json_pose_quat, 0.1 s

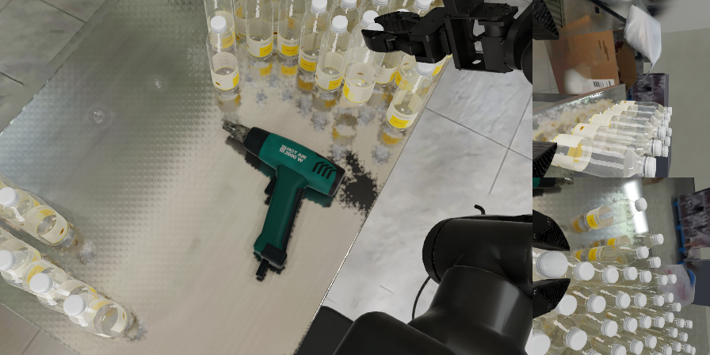R 296 -596 272, 79 -18 -59, -23 -97 -1, 32. L 373 220 129, 95 -15 -27, -16 -99 1, 105. Camera 166 24 1007, 19 -33 -92, -86 -50 0
{"right": {"position": [0.296, -0.596, 0.272], "rotation": [0.046, 0.885, -0.106, 0.452], "gripper": 0.032}, "left": {"position": [0.373, 0.220, 0.129], "rotation": [0.052, 0.794, -0.058, 0.603], "gripper": 0.105}}

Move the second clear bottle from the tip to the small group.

{"right": {"position": [0.301, -0.576, 0.324], "rotation": [0.036, 0.884, -0.068, 0.460], "gripper": 0.020}}
